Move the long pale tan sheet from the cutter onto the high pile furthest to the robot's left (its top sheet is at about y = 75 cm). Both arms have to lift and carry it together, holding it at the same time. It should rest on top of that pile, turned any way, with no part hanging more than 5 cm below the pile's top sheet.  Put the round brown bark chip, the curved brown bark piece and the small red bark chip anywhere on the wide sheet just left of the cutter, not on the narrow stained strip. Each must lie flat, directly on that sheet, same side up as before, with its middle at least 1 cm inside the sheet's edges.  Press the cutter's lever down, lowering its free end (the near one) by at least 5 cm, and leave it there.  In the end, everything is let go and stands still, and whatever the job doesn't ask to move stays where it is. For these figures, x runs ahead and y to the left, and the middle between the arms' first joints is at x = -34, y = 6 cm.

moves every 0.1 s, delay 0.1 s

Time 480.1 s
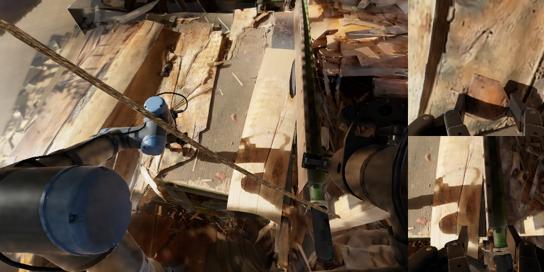C558 R557604295513587547597499475045 L446703360500600500599500516052

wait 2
L501506499
L501512499
L500515499
L500513499
L500509499
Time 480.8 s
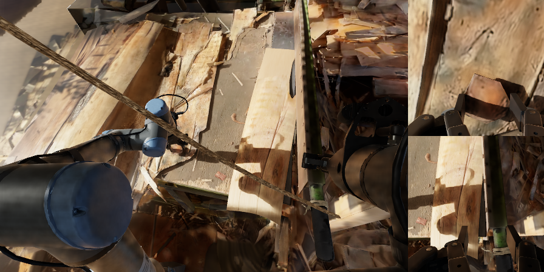C558 R557604295513587547597499475045 L446706360500600500599500516052

L500508499
L500506499
L500505499
L500503499500500500516
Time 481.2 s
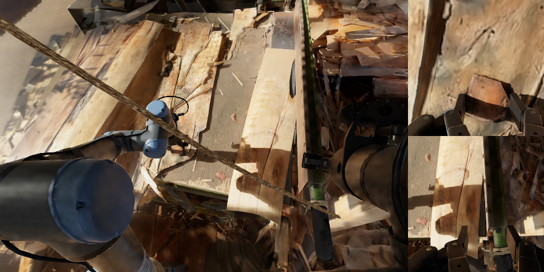C558 R557604295513587547597499475045 L446708360500600500599500516052

L500502499500500500516
L500502499500500500516
L500501499499500500511
hold
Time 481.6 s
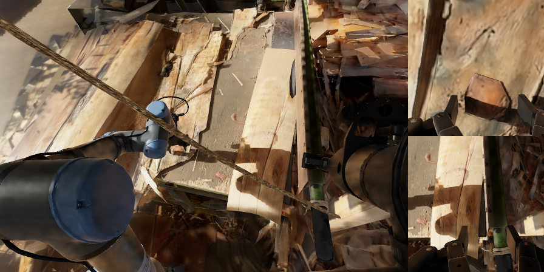C558 R557604295513587547597499475045 L446708360500600500599500516068

hold
hold
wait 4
L500494500
L500488500
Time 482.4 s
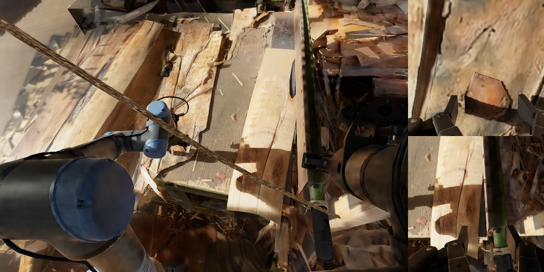C558 R557604295513587547597499475045 L446709360500600499599500516068

L500483501
L500488501
L500487501501500500482
L500486501501500500482
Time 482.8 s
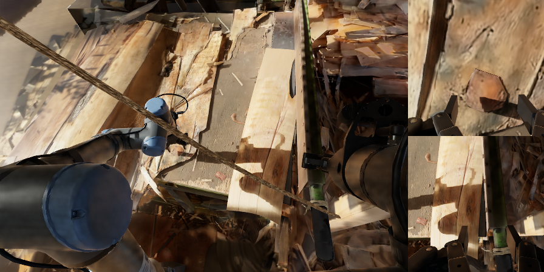C558 R557604295513587547597499475045 L446705360500600499599500516067

L500481501501500500483
L500482501
L500481501
L500485501
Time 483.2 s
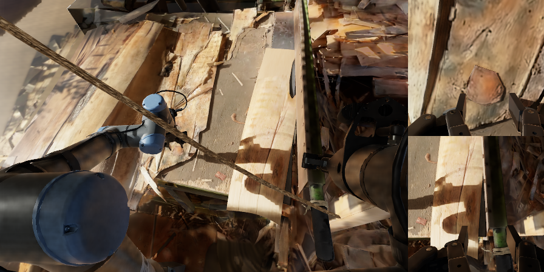C558 R557604295513587547597499475045 L446699360500600499599500516050

L500491501
L500496501
L500498501
L500498501
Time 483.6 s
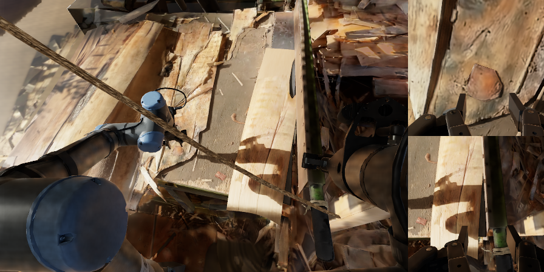C558 R557604295513587547597499475045 L446697360500600500599500516050

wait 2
L504500501499501499500
L515503504498504495500
L531507508495508489500
L548511512493511483500
L561512515491514479500
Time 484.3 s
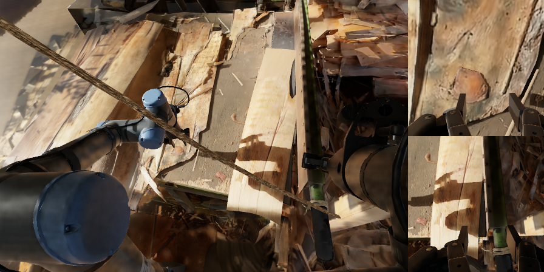C558 R557604295513587547597499475045 L455698363511599495599489508050

L571511516491515475500
L577508518491516471500
L581504519492515468500
L581500521493514467500
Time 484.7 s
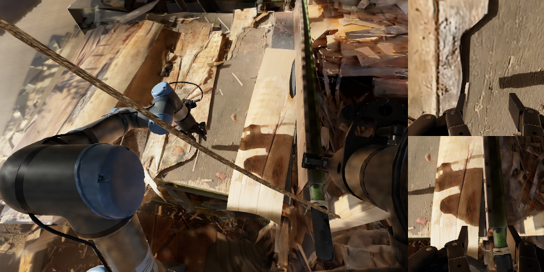C558 R557604295513587547597499475045 L478700369538591482592460494050

L578497521494511467500
L572495522495508469500
L564493522497506471500
L554493522498504474500
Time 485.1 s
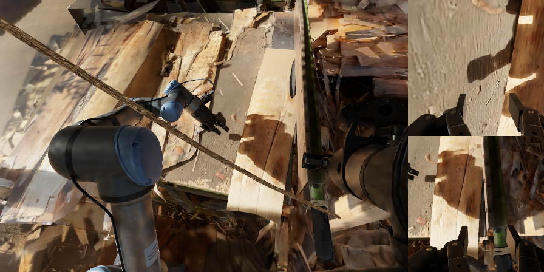C558 R557604295513587547597499475045 L509698379570564469563424486050

L543493520499502478500
L532496516499500484500
L520498510499500490500
L509501504499500496500
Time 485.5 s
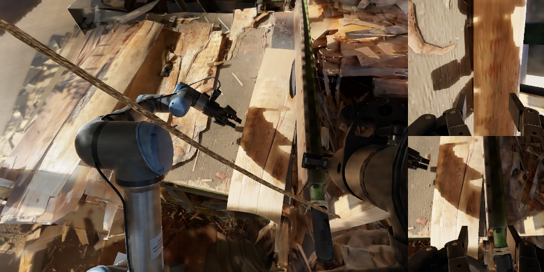C558 R557604295513587547597499475045 L521696385582547468544412486050

L503501501
L501502499
hold
hold
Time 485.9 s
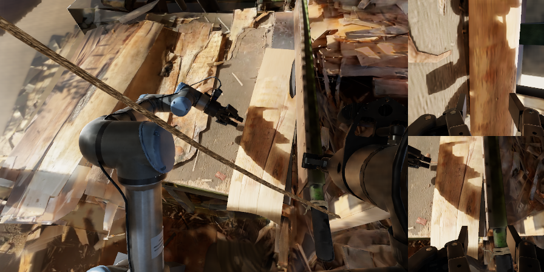C558 R557604295513587547597499475045 L522696385583546467544411486050

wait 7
R502503494500502502500
R508510477500508506500
R514521453500516512500
R516531431501524518500
R511539417502531523500
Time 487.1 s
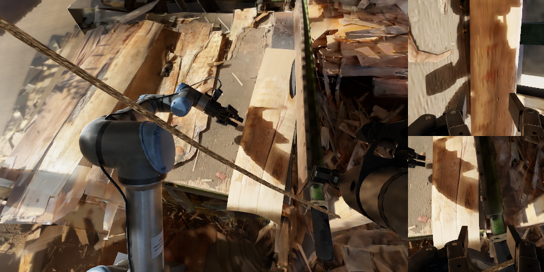C558 R561610281510589545591511459045 L522696385583546467544411486050

R502546410503536526500
R490550412504538528500
R481552420506539528500
R474550433507537527500
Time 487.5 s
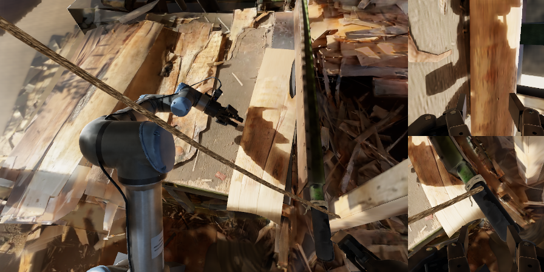C558 R559627250500589547555539426045 L522696385583546467544411486050

R471546447507535525500
R472539462507529521500
R478530476506523516500
R487519487504514510500
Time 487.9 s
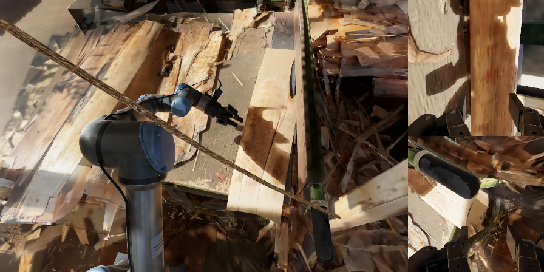C558 R551640235496584554514554417045 L522696385583546467544411486050

R494508494501507505500
R498502498
hold
hold
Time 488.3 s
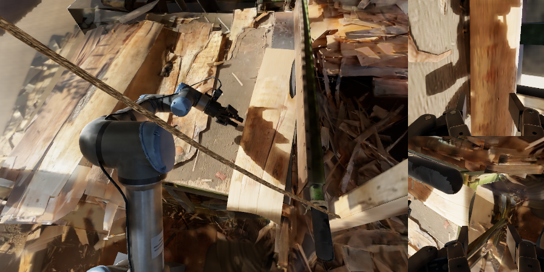C558 R548644233495583556503556417045 L522696385583546467544411486050

hold
hold
R498501502498496500505 L502505499
R496503504496493500505 L505510497
R495505506495490500505 L508514496
